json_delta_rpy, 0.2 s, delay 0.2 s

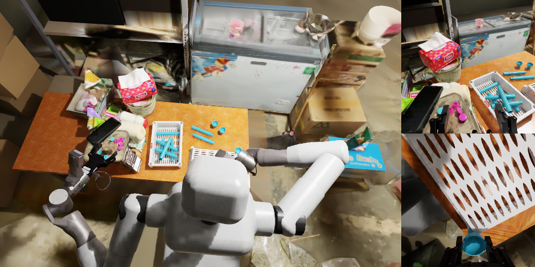R 253 -147 62, 0 1 -100, 83 -55 0, 35. L 257 443 304, 90 -35 -27, -37 -93 -3, 70. Camera -125 30 1257, 46 2 -89, 7 -100 1

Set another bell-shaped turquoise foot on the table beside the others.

{"right": {"position": {"x": -0.3, "y": -0.2, "z": 18.3}, "grip": 0.31}}
